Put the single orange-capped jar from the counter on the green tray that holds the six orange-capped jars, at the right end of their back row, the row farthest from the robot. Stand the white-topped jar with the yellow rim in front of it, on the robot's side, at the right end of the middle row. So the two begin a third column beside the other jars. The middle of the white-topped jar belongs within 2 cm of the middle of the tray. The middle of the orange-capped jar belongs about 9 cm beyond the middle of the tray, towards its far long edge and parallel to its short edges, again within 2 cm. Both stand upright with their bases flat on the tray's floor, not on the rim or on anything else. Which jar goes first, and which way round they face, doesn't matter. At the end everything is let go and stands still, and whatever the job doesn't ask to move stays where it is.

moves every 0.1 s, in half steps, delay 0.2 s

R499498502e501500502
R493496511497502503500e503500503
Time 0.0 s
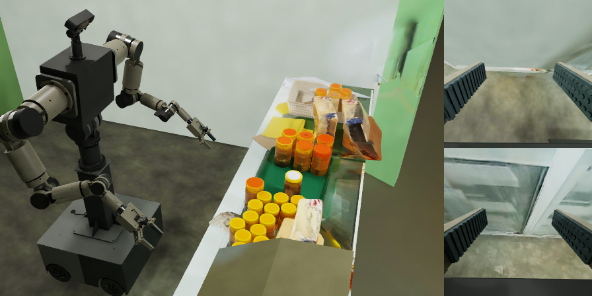C535 R442830556571566474470496405077e324796586 L492860773568571482472502404077e377799810 E500536

R487492519492504507500e506500506
R482484524488506510500e510500512
R475474529486510509500e513500515
R472460532482516503500e512500519
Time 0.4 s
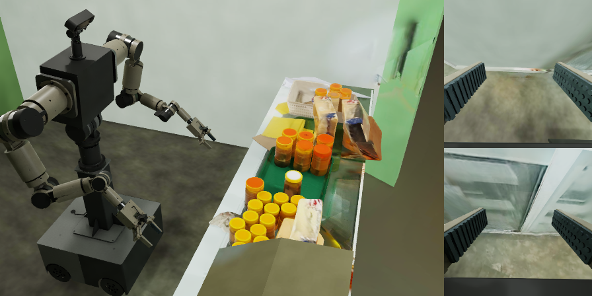C535 R439828559566568468467488406077e325796587 L492860773568571482472502404077e377799810 E500536

R466446531482520501500e513498521
R460432533484522495500e515498522
R454418533484524488500e511498524
R444412534486528483500e513498527
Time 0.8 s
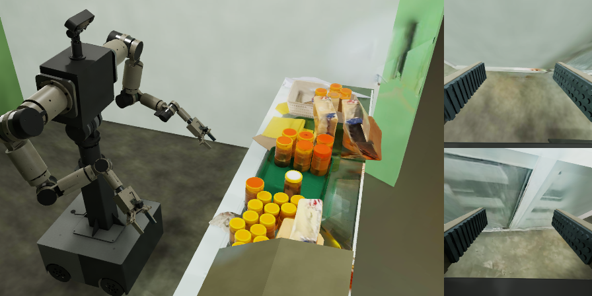C535 R432818565560564451455477414077e328795591 L492860773568571482472502404077e377799810 E500536

R437410534489530476500e513498527
R431414536492528473500e510498526
R428422533497528471500e510498526
R430436530501526470500e511498524
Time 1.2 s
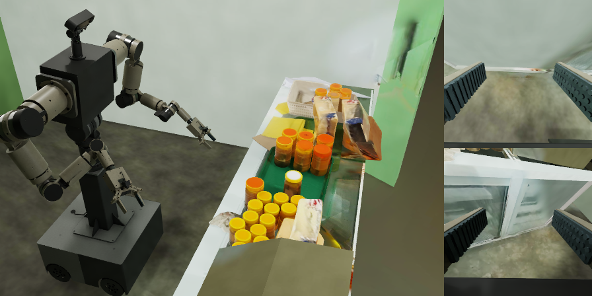C535 R418798571554549432433477430077e331795596 L492860773568571482472502404077e377799810 E500536

R435448526504522474500e508498520
R446462521506518477500e507498517
R459476515505512482500e504498511
R476486510503506491500e500500506
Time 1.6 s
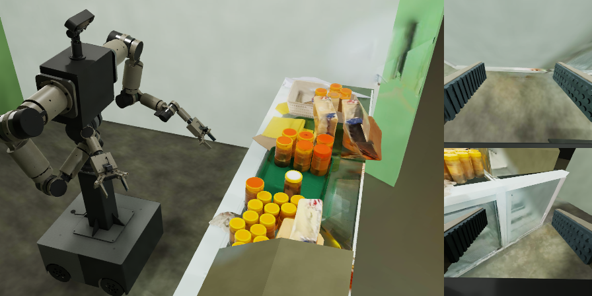C535 R401784577548539421416496446077e333795601 L492860773568571482472502404077e377799810 E500536

R493496504e501500504
hold
hold
hold
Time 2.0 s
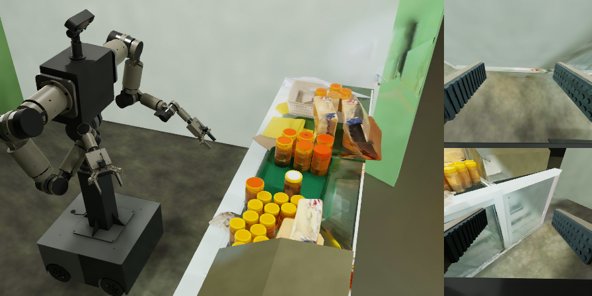C535 R398782578548538421414500448077e333794603 L492860773568571482472502404077e377799810 E500536

hold
B504498507
B507495512
B511493517
B514491519
B515491521
B515491521
B515491521
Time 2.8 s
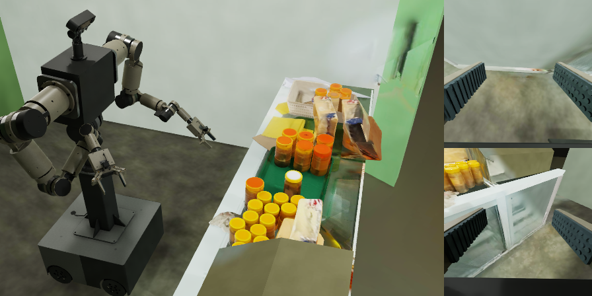C535 R402782578550538422416500446077e337794601 L492860774568571484474502403077e377799809 E500536

B515491521
B515490521
B515490521
B515490521
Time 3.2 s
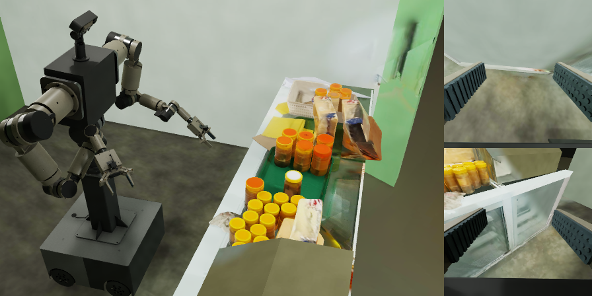C535 R410782577553538424418500443077e344794598 L492860777569571486478502402077e376799807 E500536

B514490521
B514491521
B514491521
B515491521
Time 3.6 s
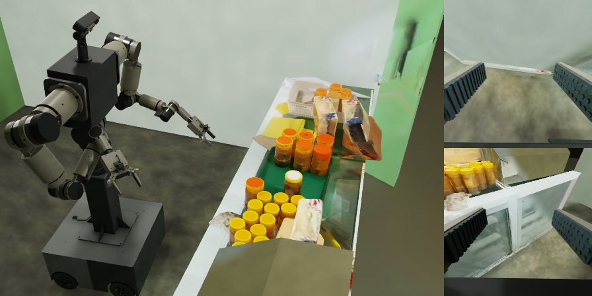C535 R418782577555538426420500440077e351794595 L492860780569571489482502402077e374799805 E500536

B515490521
B515490521
B515490521
B515490521
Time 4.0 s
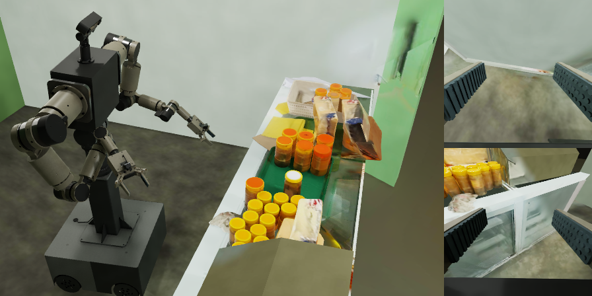C535 R427782577559538428423500437077e359794592 L492860783570571492486502401077e373799803 E500536

B515490521
B515490521
B515491521
B515491521
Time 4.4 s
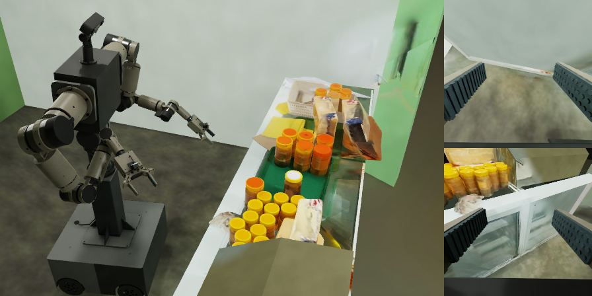C535 R434782577561538430425500434077e366794590 L492860785570571494490502401077e373799802 E500536

B514491521
B514490521
B514490522
B515490522
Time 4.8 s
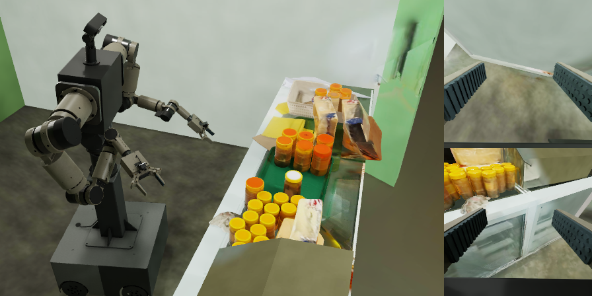C535 R442782578564538433427500431077e373794588 L491860788570571497494502400077e372799800 E500536

B515490521
B515490521
B515490521
B515490521
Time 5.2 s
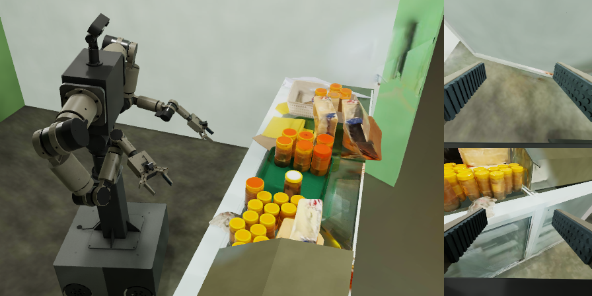C535 R450782579567538436431500428077e382794586 L491860791570571500498502400077e371799798 E500536

B515490521
B515490521
B514490521
B514490521
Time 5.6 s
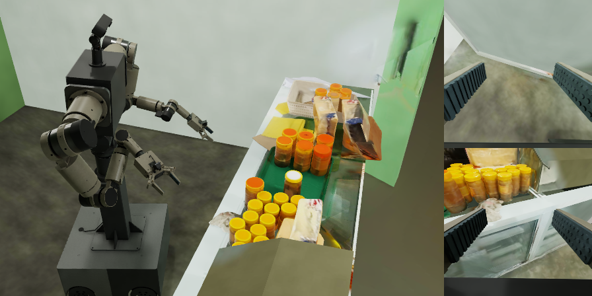C535 R458782580569538438433500425077e389794585 L490860794570571503502502400077e370799796 E500536

B514490521
B515491521
B515491521
B515491521
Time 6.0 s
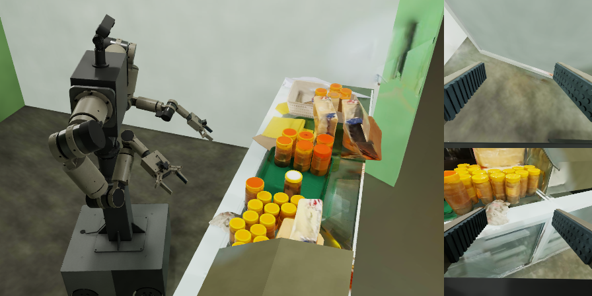C535 R465782582571538441436500423077e396794584 L490860796570571505505502400077e370799794 E500536

B514490521
B514490521
B514490521
B515490521
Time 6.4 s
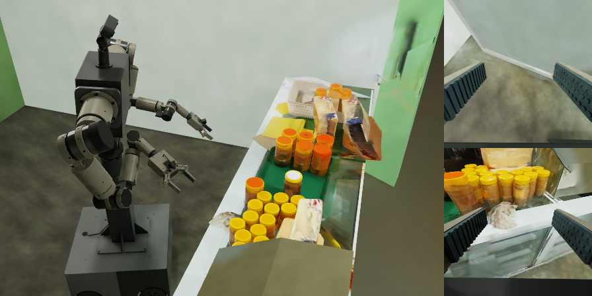C535 R474782584574538444439500420077e405794583 L489860799570571508510502400077e369799792 E500536

B515490521
B515490521
B515490521
B514490521
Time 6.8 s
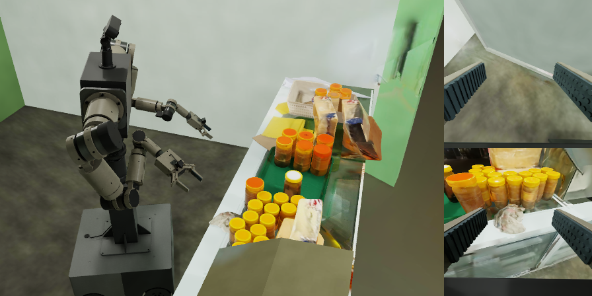C535 R480782586575538446442500418077e411794582 L488860802569571511513502401077e369799790 E500536

B514490522
B514490521
B514490521
B515490521
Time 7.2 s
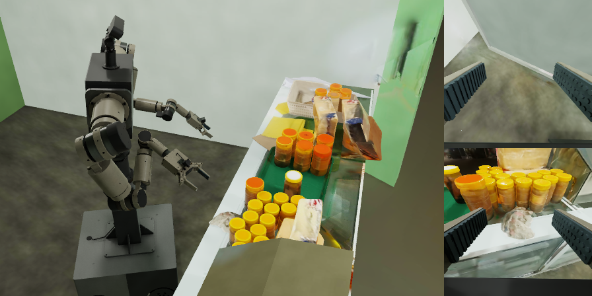C535 R488782588577538449445500416077e419794582 L488860804569571513517502401077e368799788 E500536

B515490521
B515490521
B514490521
B514490521
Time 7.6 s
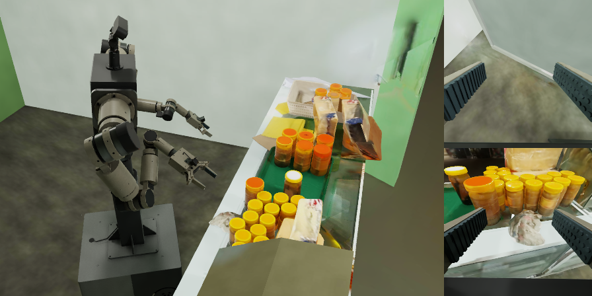C535 R495782591579538452449500414077e427794582 L487860807568571516521502402077e368799786 E500536

B514490521
B514490521
B514490521
B514490522
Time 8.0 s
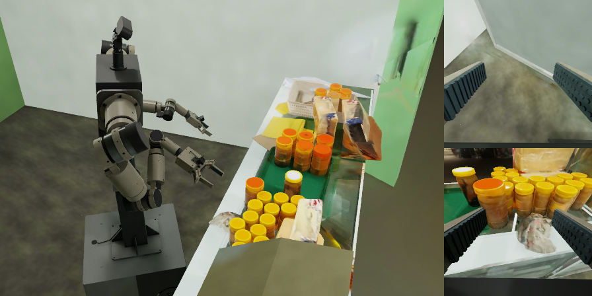C535 R502782594581538456452500412077e434794582 L485860809568571518524502403077e368799784 E500536

B514490522
B515490521
B515490521
B515490521
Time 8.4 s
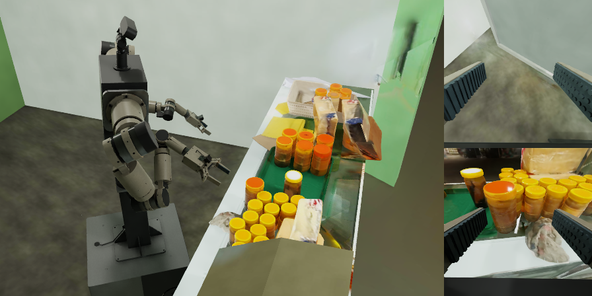C535 R509782597583538459455500410077e442794583 L484860812567571521528502404077e368799782 E500536

B511492515
B507495510
B503497506
hold
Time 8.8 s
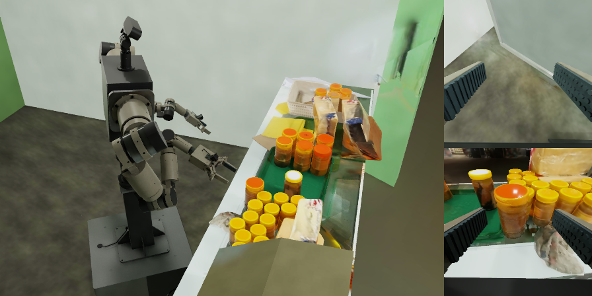C535 R516782600584538462459500409077e449794584 L483860814566571523532502405077e368799780 E500536

hold
hold
E295536
E295536
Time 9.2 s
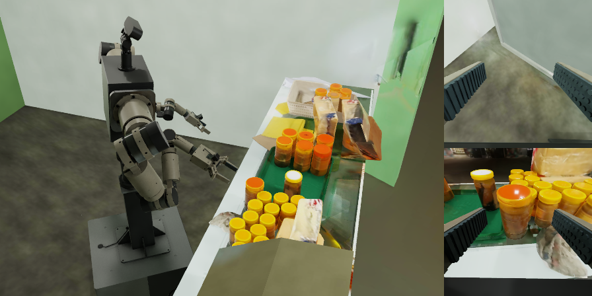C535 R517782601585538462459500409077e450794584 L483860814566571524532502405077e368799779 E495537

E341513
E412501
E477501
hold
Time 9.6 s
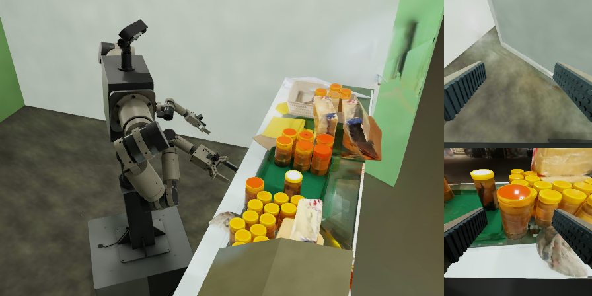C535 R517782601585538462459500409077e450794584 L483860814566571524532502405077e368799779 E463543

hold
R507504497502502504500e505498502
R526514494503504512500e522494510
R540524492509506520500e536488518
R543526493513506525500e542484522
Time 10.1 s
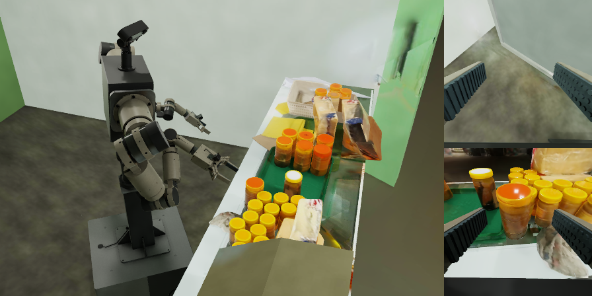C535 R519783601583541462458500409077e452794585 L483860814566571524532502405077e368799779 E459543

R536522498513504525500e539484520
R522514501511502515500e526488515
R509504501e509496505
hold
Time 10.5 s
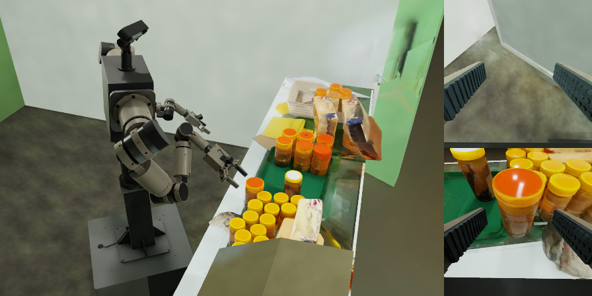C535 R526789600573558463455500410077e459791588 L483860814566571524532502405077e368799779 E459543

hold
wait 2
R507506497
R516514491
R513512490
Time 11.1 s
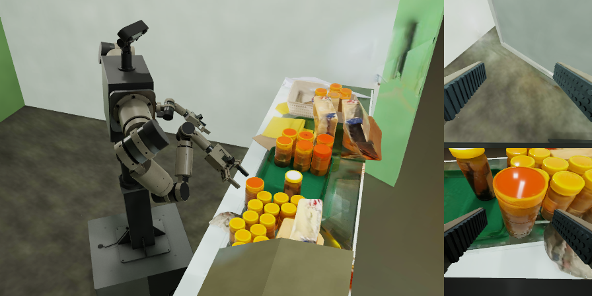C535 R528790600573559464456501410077e459791588 L482860814566571524532502405077e367799779 E459543

R513512490e481508501
R518516490e478508500
R513518490
R516514491
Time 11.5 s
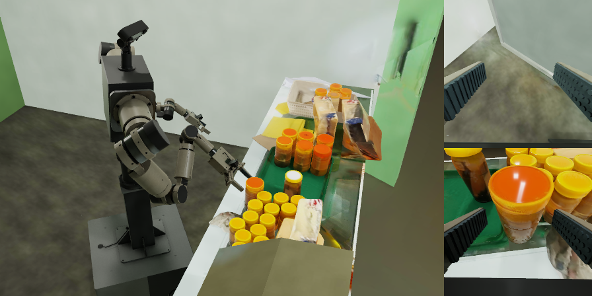C535 R531792598573559464456501410077e458792586 L482860814566571524532502405077e367799779 E459543

R520516490
R520516490
R517514489
R517516489
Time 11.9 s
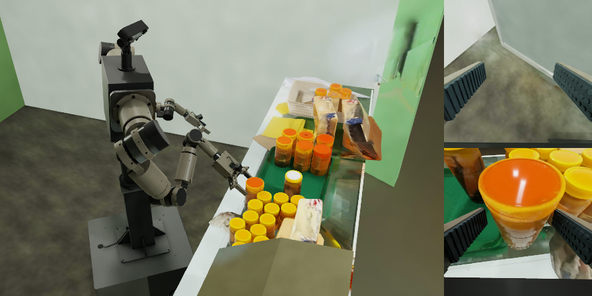C535 R535796596573559464456501410077e457793584 L482860814566571524532502405077e367799779 E459543

R510510494
R507506495
R511508495
R505506496498500501460
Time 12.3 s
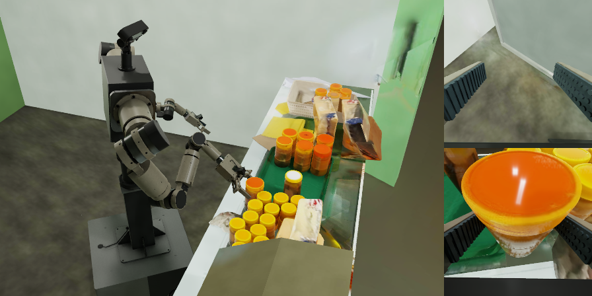C535 R538798594572559464455500410077e457793581 L482860814566571524532502405077e367799779 E459543

R499502498498500501460
R500500500500500500460
R500500500500500500460
R500500500500500500460
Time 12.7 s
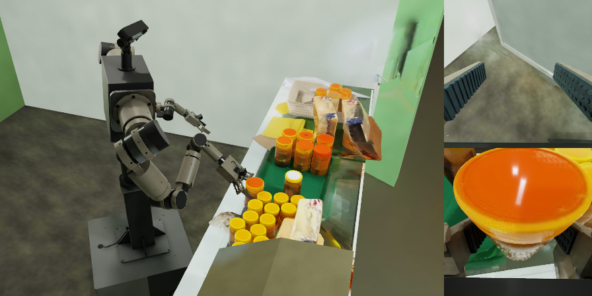C535 R539799594572559464455500410061e457793580 L482860814566571524532502405077e367799779 E459543

R500500500500500500460
R500490500
R498482501
R497464503
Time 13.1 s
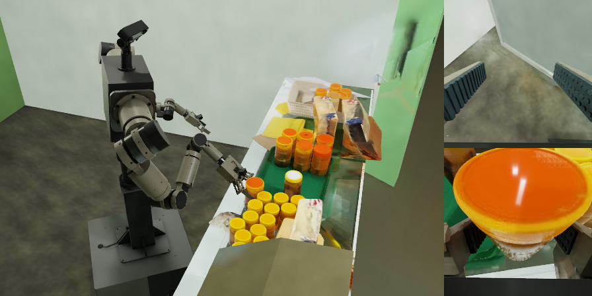C535 R539799594572559464455500410061e458793581 L482860814566571524532502405077e367799779 E459543

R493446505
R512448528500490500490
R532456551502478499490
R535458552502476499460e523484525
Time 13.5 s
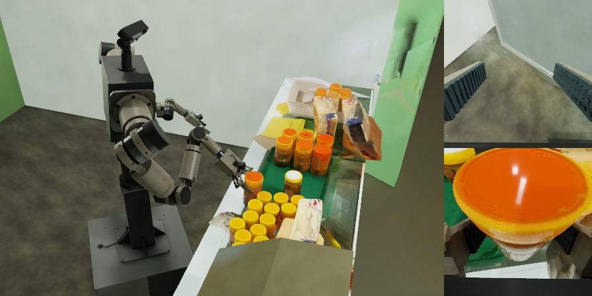C535 R539790595572559465457499410060e462791585 L483860814566571524532502405077e367799779 E459543

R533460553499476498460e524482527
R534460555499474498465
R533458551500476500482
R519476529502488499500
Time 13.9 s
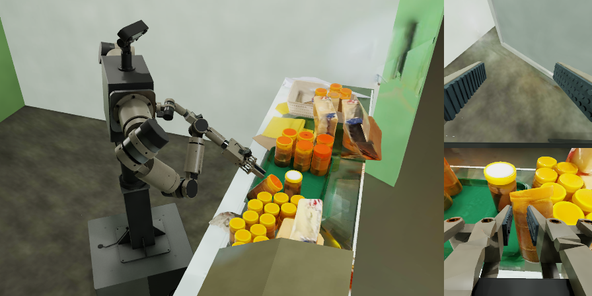C535 R546781607578559479475499403012e468787590 L483860814566571524532502405077e368799779 E459543

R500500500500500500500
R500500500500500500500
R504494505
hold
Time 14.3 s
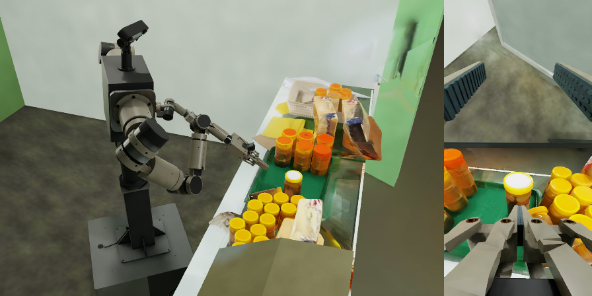C535 R549777612580559486483500402000e472784592 L482860814566571524532502405077e367799779 E459543

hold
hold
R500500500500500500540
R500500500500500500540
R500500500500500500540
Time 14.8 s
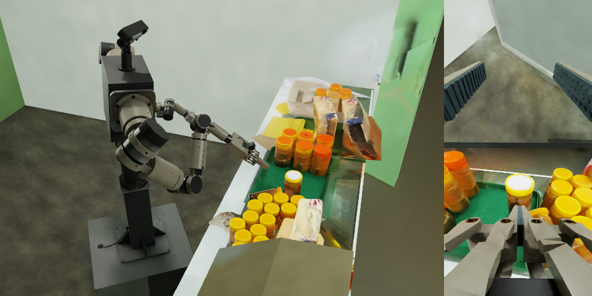C535 R549777612580559486483500401004e472784592 L482860814566571524532502405077e367799779 E459543

R500500500500500500540
R500500500500500500534
R500500500500500500521
R500500500500500500507
